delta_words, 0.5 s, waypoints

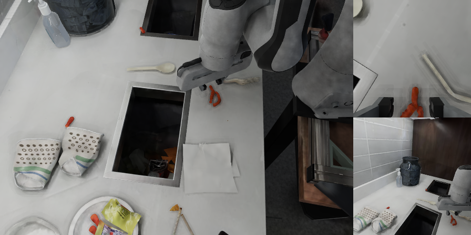R 96 635 444, 0 100 0, 91 1 41, 38. Camera 667, 0 88 47, 100 0 0

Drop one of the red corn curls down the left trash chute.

R right 2 down 21 away 1 tipaway 0 open 1
